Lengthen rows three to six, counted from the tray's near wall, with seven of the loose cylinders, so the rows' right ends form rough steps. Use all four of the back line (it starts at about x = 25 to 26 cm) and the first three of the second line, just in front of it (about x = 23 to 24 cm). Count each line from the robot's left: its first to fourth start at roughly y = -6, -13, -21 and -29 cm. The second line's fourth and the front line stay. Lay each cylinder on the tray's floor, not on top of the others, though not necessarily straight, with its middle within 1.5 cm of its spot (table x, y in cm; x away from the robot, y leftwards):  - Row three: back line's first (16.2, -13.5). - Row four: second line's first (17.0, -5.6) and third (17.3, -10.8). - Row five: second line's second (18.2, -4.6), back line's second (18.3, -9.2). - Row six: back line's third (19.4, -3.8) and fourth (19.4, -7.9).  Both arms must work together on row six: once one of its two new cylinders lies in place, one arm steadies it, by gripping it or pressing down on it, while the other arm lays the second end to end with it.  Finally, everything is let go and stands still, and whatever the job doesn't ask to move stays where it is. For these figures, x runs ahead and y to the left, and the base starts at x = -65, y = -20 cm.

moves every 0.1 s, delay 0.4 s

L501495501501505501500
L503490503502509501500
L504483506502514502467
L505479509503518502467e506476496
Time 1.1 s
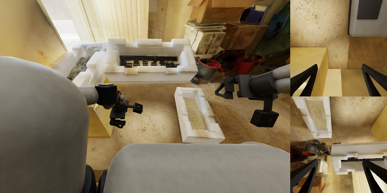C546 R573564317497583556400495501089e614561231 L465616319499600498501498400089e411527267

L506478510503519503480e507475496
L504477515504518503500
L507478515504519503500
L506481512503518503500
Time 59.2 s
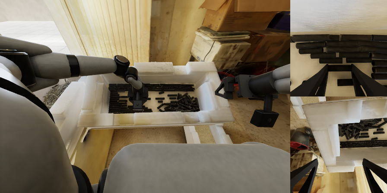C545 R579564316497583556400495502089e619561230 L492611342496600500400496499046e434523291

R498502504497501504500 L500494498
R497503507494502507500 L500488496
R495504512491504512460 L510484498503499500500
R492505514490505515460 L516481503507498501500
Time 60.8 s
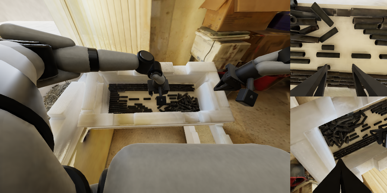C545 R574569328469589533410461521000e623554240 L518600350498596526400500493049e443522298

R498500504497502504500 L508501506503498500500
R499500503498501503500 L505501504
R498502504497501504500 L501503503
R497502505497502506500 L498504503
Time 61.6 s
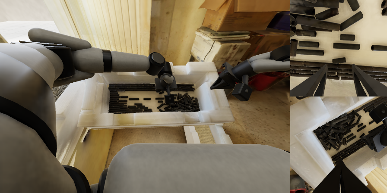C545 R573571331460588526416453529000e623551244 L527599356498593536400502491049e449525302

R498501504497502504500 L499504501
R499500502499501503500 L500503500
L500502500
L499502500
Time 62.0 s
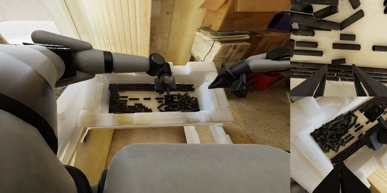C545 R572572333455586522420450533000e623550245 L527600357497593536400501490049e449526302

L499502500
hold
hold
hold
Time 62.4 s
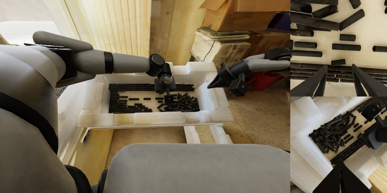C545 R572572334453586522422448534000e624550246 L527601357497593536401501490049e450526302

hold
L500503501
L499505502
L499508503
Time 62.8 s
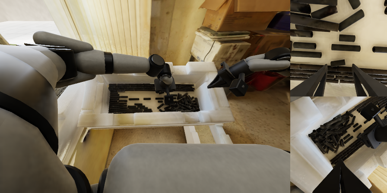C545 R572572334452585522422448535000e624550246 L526601357497593536401501490049e450526302

L500510504
L501507502500501501476
L501503500500501501476
L500499499500500500487
hold
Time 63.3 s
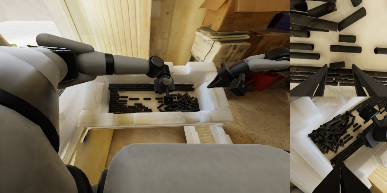C545 R572572334452585522422447535000e624550246 L526603359497593536401501489049e450527303

hold
hold
R487505501499500501500 L501493495
R474509501498501503500 L501487491
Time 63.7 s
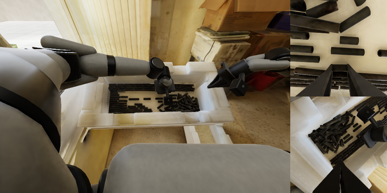C545 R572572334452585522422447535000e624550246 L526605359497593536401500490028e451528303

R465513499497500503500 L495486490499501500500
R464514498496500503500 L486487493498502501500
R465514500496501502500 L481490493497502501500
R465514499497500502500 L476490490495503501500
R465514499497500502500 L470490487494505500500
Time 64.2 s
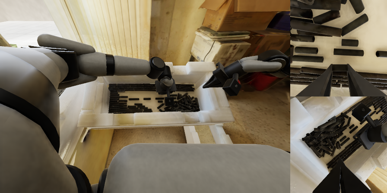C545 R565573335448583521426444537000e624549247 L527603356498593536400501491028e449527302

R466514499497500503500e501481517 L465490488494505500500
R478510498e501483512 L476493493497503500500
R478503500501500500500 L478494493497503500500
R471500505501501502500 L474495488495506499500
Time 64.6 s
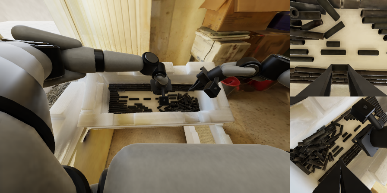C545 R551578335444581518430442542000e623546252 L519600352498595530400499495028e444523298

R465513498497499502500 L466494487493506499500
R477511496 L476494494496502500500
R477512497498500502500 L478495494497502500500
R471512500497501504500 L472496490495505500500
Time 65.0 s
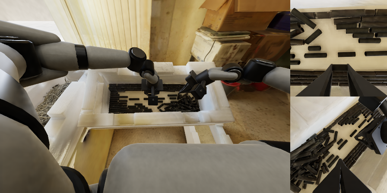C545 R541582336441579517434440545000e623540257 L508598348499597524400498502028e438519293

R465516497496500503500 L464496488493505500500
R478511497 L475495495496502500500
R479512499498500501500 L477494495497502499500
R473513502498501503500e481483528 L472494490495505499500
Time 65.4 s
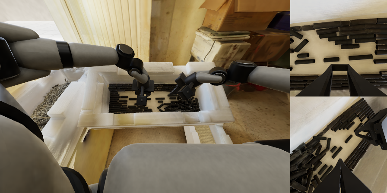C545 R531586337437576515437439548000e620535265 L498598343500599516400498508028e433516287

R467517501497500503500e475480534 L463495489494505500500
R480512500 L474496495497502500500
R480512502498500502500 L491497499
R473515504497501504500 L499498501
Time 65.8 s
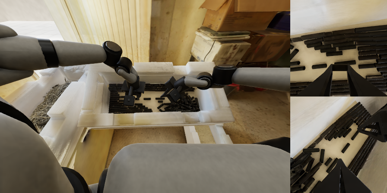C545 R520591337434574513440438550000e616530274 L487597339501600508401500514028e429514283

R470520502497501503500e470492530 L500498501
R480514499e475486522 L500498501
R486511501499499500500
R487508505499500502500
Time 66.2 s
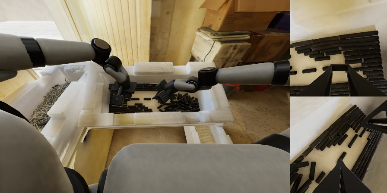C545 R510596339431571511443437553000e608526284 L479596337501600504401500516028e427513279

R487510503
R487510497498499501500e485498512
R489506500499500501500e485495510
R492505501
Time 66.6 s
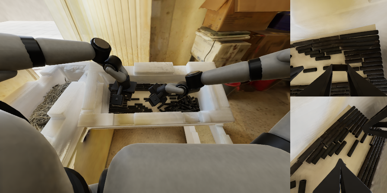C545 R502601340429570510446437555000e599524293 L479595337501600505401500517028e427513279

R494503501500500501500
R495503501
R495504499
R495503499499500501500
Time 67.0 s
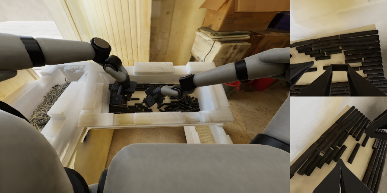C545 R497605340428568509447437557000e595525297 L479595337501600505401500517028e427513279

R495502500
R495501501e494498504
R496500499e494497503
R498499498
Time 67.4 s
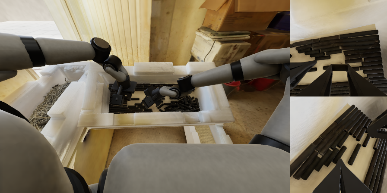C545 R496607341427568509448437557000e593526298 L479595337501600505401500517028e427513279

hold
hold
hold
hold
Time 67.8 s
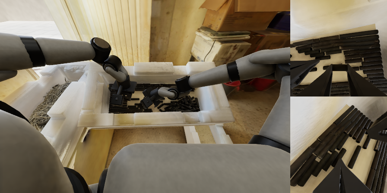C545 R494608341426567509449436558000e591526299 L479595337501600505401500517028e427513279

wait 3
R499504498
R499507496
R499508497
R500510498
R500508499
R500506500
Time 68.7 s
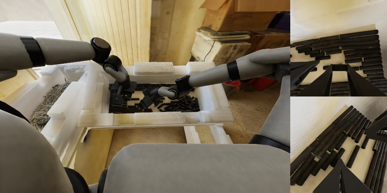C545 R494607341426567509449436557000e591526299 L479595337501600505401500517028e427513279

R500504501 L504508502499496500500
R501504501 L506514503498492500500
R501504501 L508516503498492500500
R501504501 L505516500498494501500
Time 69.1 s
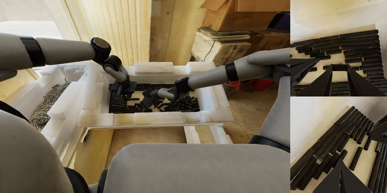C545 R494608340426566509449436558000e591527300 L479595337501600505401500517028e427513279

R501504501 L504512501499494501500
R501504500 L501510500499496501500
R501504501 L500509500
R501504501 L499509501
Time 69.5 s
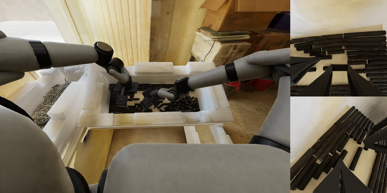C545 R494609340426566508449436557000e591527300 L481599339502600504400501510028e427515281

R501504501 L500509502
R501504501 L499508502
R501504501 L500507502
R501504500 L500506502
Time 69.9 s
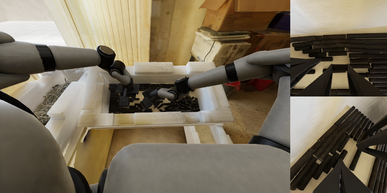C545 R494609340426566508449436557000e591527300 L482602339502600503400501506028e428516283

R501504501 L500505501
R501504501 L500503501
R501504501 L500502501
R501504501 L500502500
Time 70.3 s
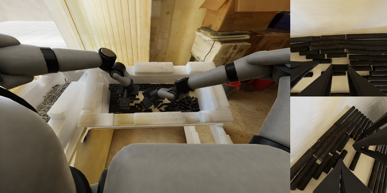C545 R494609340426566508449436557000e591527300 L482604340501600503400500506028e428518284

R501504501
R501504501
R501504501
R501504501
R501504501
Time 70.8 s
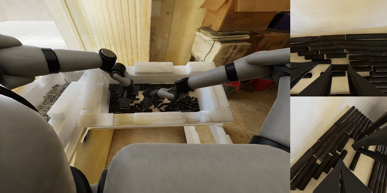C545 R494609340426566508449436557000e591527300 L481604340500600503400500506028e428518284

R501504500 L500505501501498500500
R501504500 L500509503502496500500
R501504501 L501512501
R501504501 L501511500
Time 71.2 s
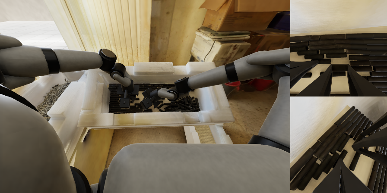C545 R494609340426566508449436557000e591527300 L482605340500600503400500505028e428518284

R501504501 L502509501
R501504500 L503507502
R501504501 L502504501500499499507
R501504501 L501502500500500499507
